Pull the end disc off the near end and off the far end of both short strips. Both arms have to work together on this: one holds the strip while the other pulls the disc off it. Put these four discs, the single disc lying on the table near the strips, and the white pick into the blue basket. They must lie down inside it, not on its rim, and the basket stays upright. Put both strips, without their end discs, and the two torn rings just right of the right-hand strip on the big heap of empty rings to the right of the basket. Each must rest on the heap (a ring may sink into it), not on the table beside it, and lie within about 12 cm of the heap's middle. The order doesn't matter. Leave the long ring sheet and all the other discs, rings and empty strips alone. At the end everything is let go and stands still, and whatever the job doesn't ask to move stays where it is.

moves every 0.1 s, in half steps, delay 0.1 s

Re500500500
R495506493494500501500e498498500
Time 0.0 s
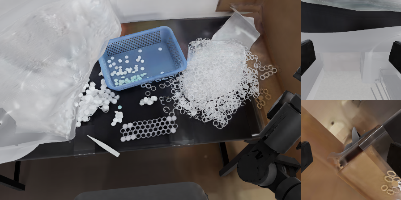C564 R596696320501600500421501561086e561667290 L391700318501600494600499507086e376669277

R495510490488500503500e498496502
R495512486484500503500e500496504
R494514481480500502500e498496504
R494516479476500502500e497492506
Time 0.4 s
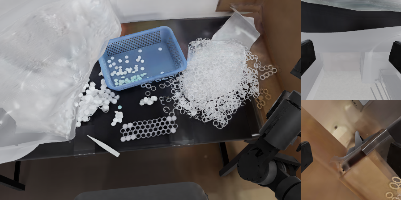C564 R596698318501600492421506561086e561666291 L391700318501600493600499507086e376669277

R492516475474498504500e497492506
R491516471470498503500e497490508
R491514469466496503500e497488508
R489512467464494503500e497488510
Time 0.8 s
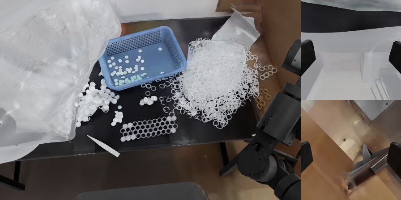C564 R596701313500597474421516559086e561665292 L391700318501600494600499507086e376669277

R489510467462492503500e497488510
R489506467460490502500e497486512
R489500467458488500500e497484512
R489496471460484500500e497484512
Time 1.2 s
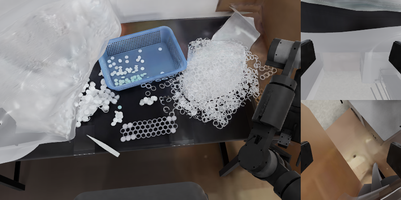C564 R594703306501585448418531549087e561662295 L391700318501600494600499507086e376669277

R490494473460480500500e499484510
R492490479460476500500e499484512
R493486485462472501500e499482512
R493486491464468501500e499482512
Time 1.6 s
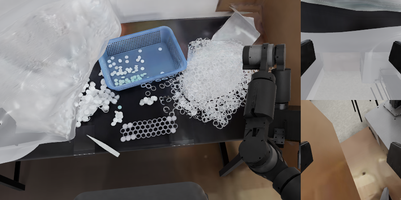C564 R592702301511565425413543525087e560658297 L391700318501600494600499507086e376669277

R494484499466466501500e499482512
R493484507470462503500e499482512
R493486513474460504500e499482510
R490488519478458504500e499482510
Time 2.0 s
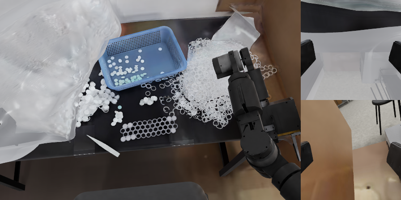C564 R591698301535543417412545486087e560654300 L391700318501600494600499507086e376669277

R488490527482456504500e499482510
R483490535486454505500e501482510
R479492538489452507500e499484510
R474494542493454509500e499484508
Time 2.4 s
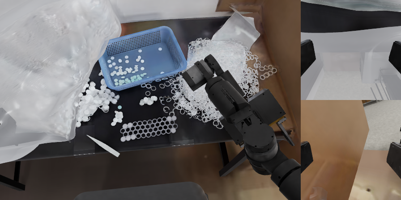C564 R589696308560534428421539452087e560650302 L391700318501600494600499507086e376669277

R468496543497454510500e505484510
R464496545501456512500e503484510
R460494545503458512500e497482508
R456492544505458512500e494484503
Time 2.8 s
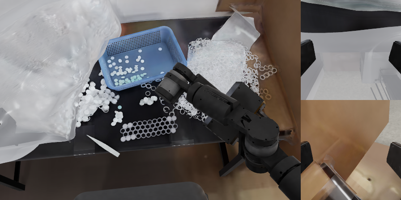C564 R582695318578539452439533428087e561647304 L391700318501600494600499507086e376669277

R456492542507462513500e499488506
R452490538509466515500e499488506
R453490534509468515500e501490506
R455490528509470513500e500490504
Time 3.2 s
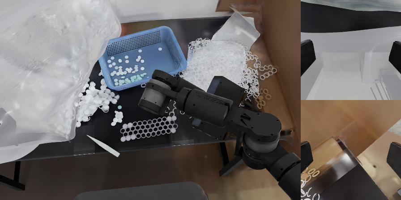C564 R572693327584549477458533415087e560644306 L391700318501600494600499507086e376669277

R456488524509474513500e498492504
R460488521507478511500e498492502
R467488515507482509500e498494502
R473490512505486509500e500496502
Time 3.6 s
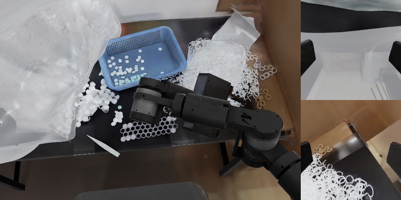C564 R564691333582557497471536411087e560642306 L391700318501600494600499507086e376669277

R481494506503490506500e500498502
R488496503502494504500e500498500
R494498499e498500500
hold
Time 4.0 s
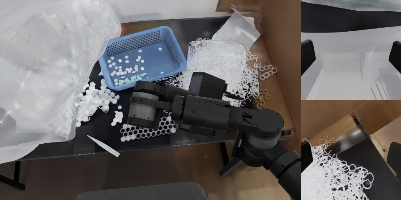C564 R560689334579561503475538411087e560642307 L391700318501600494600499507086e376669277

hold
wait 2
R498512502492492503500 L518494500
R496524504485486507500 L536486499
R481530510475472514487 L566474500
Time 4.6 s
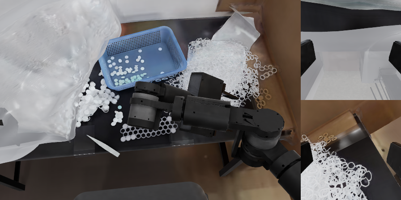C564 R559691335578562505479534408087e561642307 L393699317501600493600499507086e378669278

R468536517464458521487 L591464498e539480540
R460528521462450523488 L606458499e544470546
R454520522462444523491 L611456498
R452514522464440523490 L601462497500512498495
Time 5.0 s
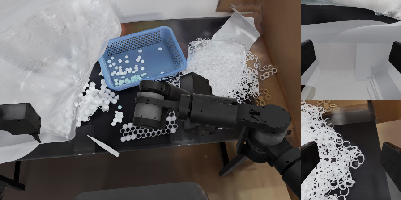C564 R552697338565575510509506401069e565641309 L413691317501600493600499507086e387665286

R450510522466436521492e520506506 L589470498500522496495e537466533
R450508520470434519491e520514504 L574486501499546490486e496464528
R450506520472432520493 L568498500497570486487
R450504520476432518492 L562506502499576484486
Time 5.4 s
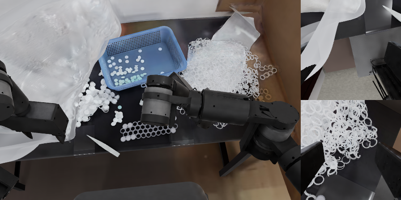C564 R541699343546587517557486419057e569641311 L432686317505600492598494480073e395659292

R450502520480430518493 L560512505502578482489e478470516
R450502520484428517493e524520500 L556514507504578482488e477472514
R450502522489428515495e520528496 L550518506504578482490
R450504520491428515500 L549520508506578480488
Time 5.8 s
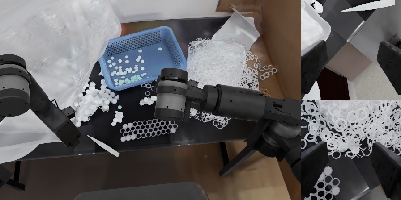C564 R530700347522595523593487465048e576642313 L444689318512599489566483427056e393654295

R448504519495428514500 L547522508508578479490
R450506522501430512500 L547524508510578479491
R448508521503428514500e521530492 L547524510510578479493
R456512516505438510500e515540485 L545528510510576477500
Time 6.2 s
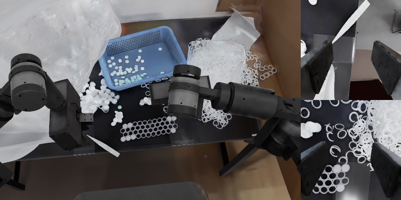C564 R518701352498596527598496521048e582644313 L455694320520597485508483402043e394653296

R465518513507452509500 L543532510512576477500
R479518508505468507500 L536532507512564479500
R492518503504484504500 L528530506512552483500e515516493
R496512500502494500500e493528485 L516528503507534489500e513518491
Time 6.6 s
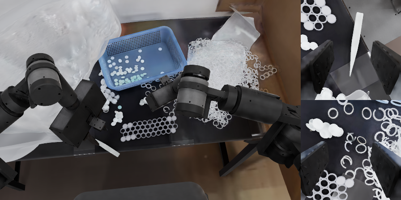C564 R512704355484595528586500551048e585649311 L463700322527595482454496411041e395653296

Re485526485 L508522503503516494500
L502512500502508498500
hold
hold
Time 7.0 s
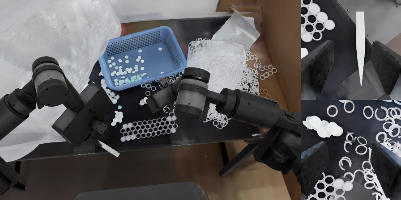C564 R512706355484595528585499552048e585653309 L465704322528594481443500418041e397656295

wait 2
R501508494504500504495 L501512490500496500495
R499516488509498507495 L500524478498494498495
R499522484509498507493 L500528480498494498493
R501522484509500507493 L499530486500496500493
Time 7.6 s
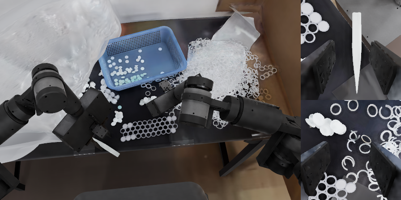C564 R511707353480593532585500553042e587657308 L465707320530594481445501417036e396659293

R503520490508500505493e510536475 L501526492500498500493e510526483
R500520496504500502493e502528478 L500520498500498500493e513522485
R500518496500502500493 L500510498500500500494
R500514498500500500493
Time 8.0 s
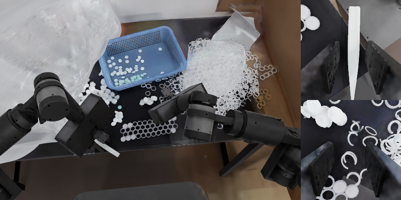C564 R512712352478591536585499553034e590663304 L465712318530594482447501415028e396664290

R498508500500500500495 L500500500500500500493
L500500500500500500495
L500500500500500500493
L500500500500500500495
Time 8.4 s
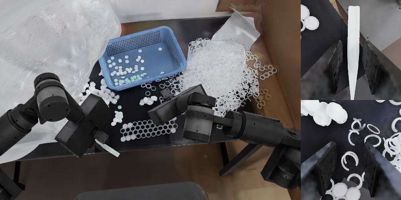C564 R512713351478591536585500553028e590663303 L465712318530594482446501416020e396664290

L500500500500500500493
L500500500500500500493
L500500500500500500495
L500500500500500500495
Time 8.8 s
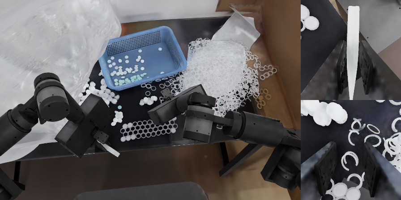C564 R512713351478591536585500553028e590663303 L465712318530594482446501416013e396664290

L500500500500500500495
L500500500500500500495
R500500500500500500495 L500500500500500500507
R500500500500500500495
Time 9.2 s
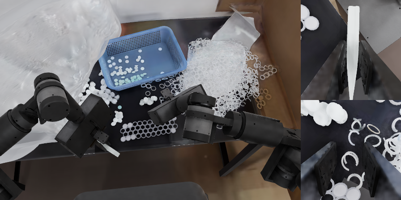C564 R512713351478591536585500553026e590663303 L465712318530594482446501416012e396664290

R500500500500500500493
R502500500500500500493
R500500500500500500493
R500500500500500500493
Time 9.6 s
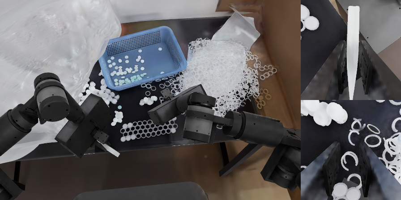C564 R512713351478591536585500553019e590663303 L465712318530594482446501416012e396664290

R500500500500500500493
R500500500500500500495
R500500500500500500495
R500500500500500500507
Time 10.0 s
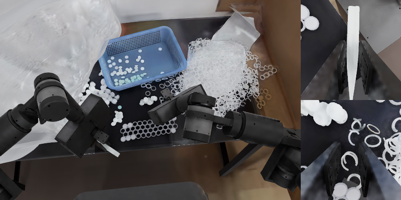C564 R512713351478591536585500553018e590663303 L465712318530594482446501416012e396664290

hold
hold
hold
R508486501498506500500 L503486510502494502500
R516474501496512502500 L506472519502488502500
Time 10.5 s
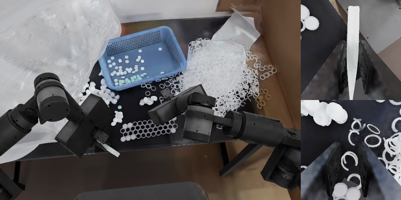C564 R513713351479591536586499552018e590663303 L465712318530594482447501415012e396663290

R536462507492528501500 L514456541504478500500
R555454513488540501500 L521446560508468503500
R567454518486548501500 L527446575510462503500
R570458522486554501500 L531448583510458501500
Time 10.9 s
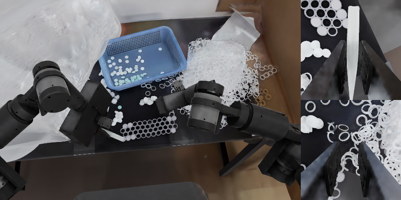C564 R522705353487593534596503529018e590660305 L469703328531595492465503406012e401658294

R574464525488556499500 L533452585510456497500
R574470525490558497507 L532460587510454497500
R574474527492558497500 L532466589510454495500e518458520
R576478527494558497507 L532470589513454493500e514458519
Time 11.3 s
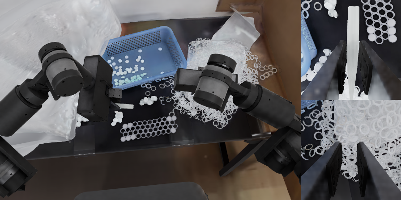C564 R538697358501596528599504485015e589656308 L476693347532594510499510401012e407651298

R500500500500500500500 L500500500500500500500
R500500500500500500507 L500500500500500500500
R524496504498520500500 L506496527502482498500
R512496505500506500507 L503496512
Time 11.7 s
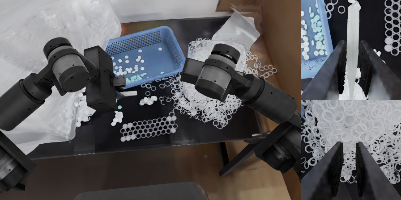C564 R544696360506596526595503469013e589655309 L478692354532593516513513402012e408647300

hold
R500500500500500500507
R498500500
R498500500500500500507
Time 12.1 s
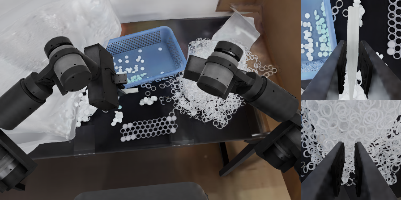C564 R545695361506596526594503467010e589654310 L478691355532593517514513402012e409647300

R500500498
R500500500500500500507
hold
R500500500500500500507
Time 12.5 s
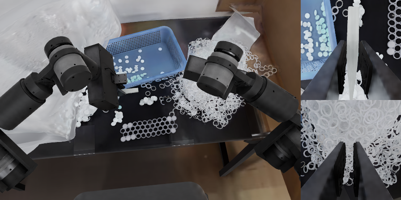C564 R545695361506596526594503467008e589654310 L478691355532593517514513402012e409647300

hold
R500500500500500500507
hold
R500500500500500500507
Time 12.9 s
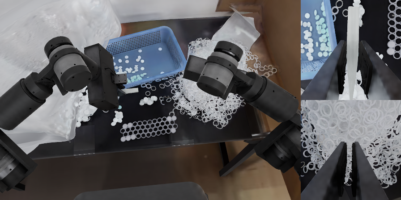C564 R545695361506596526594503467005e589654310 L478691355532593517514513402012e409647300

hold
R500500500500500500507
hold
R500500500500500500507
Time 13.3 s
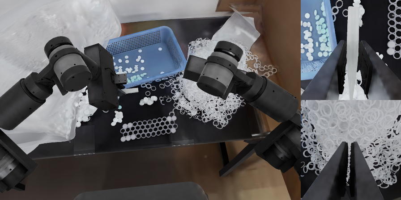C564 R545695361506596526594503467002e589654310 L478691355532593517514513402012e409647300

hold
R500500500500500500507
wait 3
R487504491500496498514 L507494515502496498500
R473508484500492498509 L513490529502492498500
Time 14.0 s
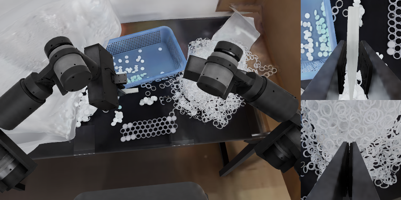C564 R545695361506596526594503467000e589654310 L478691355532593517514513402012e409647300

R450516471500478498519 L525488552505478494500
R435522462502468496519 L532488573507466493500
R439526464502468496512 L537496582511460489500e527466508
R446530471502470496507 L539502586511456485500e526474504
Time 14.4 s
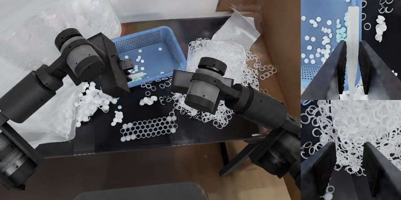C564 R533699354503596528599501485032e585656308 L484689368532591528535516408012e415642301

R468528481502482498500 L533524581512456483500
R487524491500492500500 L532542573512458481500
R494512497 L525552554509468485500
L519558536507478489500
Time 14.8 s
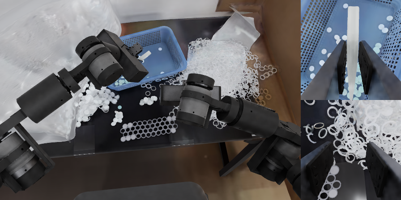C564 R527704351501596529600500497036e583659306 L490694384531584544563517424012e421641300

L510546519505488492500
L503532508500494498500
L502514504500498500514
L500502502500500500514
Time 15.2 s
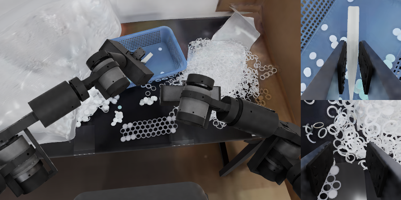C564 R526704351501596529600500497036e583659306 L493705389530581550572515432017e424642299

hold
hold
hold
hold
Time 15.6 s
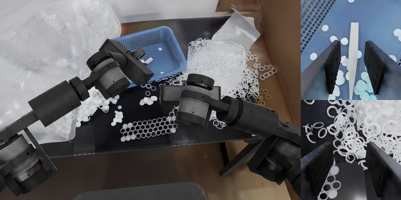C564 R526704351501596529600500497036e583659306 L493705389530581550572515432026e424641299

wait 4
R500508498500492500500 L493482491498496500500
R502514498500484500500 L487464485496494500500
R504516498500484498495 L477446460490486499500
R502518496500484498495 L466434435484476499500
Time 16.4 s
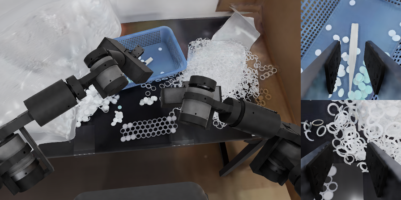C564 R527706351499596529600499505035e585660305 L491699386529582549575513435026e422642300

R502516496500490500494 L461448414482470498500e476526494
R502514498500496500495 L459468402480466500500e489534489
R500514500 L461492396478464500500
R500514500 L461510396480464500500
